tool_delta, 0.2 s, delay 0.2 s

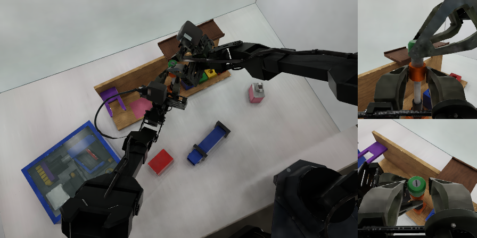R -23 581 394, -75 59 29, 38 3 93, 34. L -25 623 391, 32 0 95, 95 0 -32, 27. Camera 763, -1 94 35, 100 1 0

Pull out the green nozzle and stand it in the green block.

R500499501500500500466 L500500500500500500473
